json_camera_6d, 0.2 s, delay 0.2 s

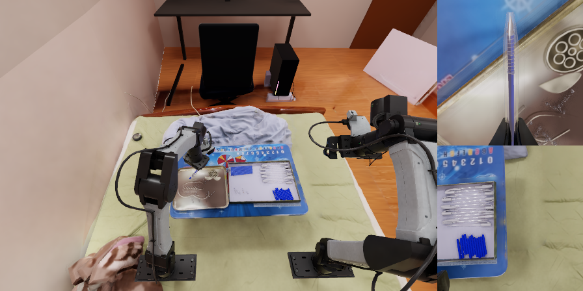R 404 20 620, 2 20 98, 100 1 -3, 98. L -95 104 884, 3 59 80, 82 44 -36, 6. Camera 804, -2 -65 -76
{"right": {"position": [0.404, 0.020, 0.620], "rotation": [0.011, -0.979, 0.203, 1.000, 0.005, -0.026], "gripper": 0.098}, "left": {"position": [-0.095, 0.104, 0.884], "rotation": [0.571, -0.670, 0.474, 0.820, 0.444, -0.360], "gripper": 0.006}}

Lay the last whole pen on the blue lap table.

{"right": {"position": [0.404, 0.020, 0.620], "rotation": [0.011, -0.979, 0.203, 1.000, 0.006, -0.026], "gripper": 0.098}, "left": {"position": [-0.115, 0.051, 0.951], "rotation": [0.991, -0.120, 0.053, 0.128, 0.796, -0.591], "gripper": 0.000}}
